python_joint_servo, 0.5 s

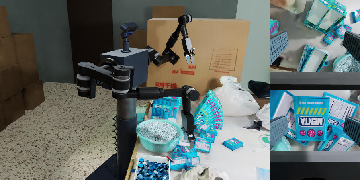R joints -7 84 -53 84 78 7, 552 -88 115, 10 8 -99, 65 -76 0, 84. L joints -56 -2 -110 76 -126 118, 344 489 459, 30 -1 -95, 61 -77 20, 84. Torso joints 216. Base. Camera 889 -1253 884, -49 80 -34, 85 52 0
right.servo_j([-0.122, 1.469, -0.929, 1.466, 1.359, 0.131])
right.gripper.move(0.084)
left.servo_j([-0.971, -0.037, -1.916, 1.329, -2.199, 2.056])
left.gripper.move(0.084)
torso.move(0.216)
base.move(0.000, 0.000, 0.000)

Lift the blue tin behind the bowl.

right.servo_j([-0.144, 1.493, -0.908, 1.449, 1.343, 0.139])
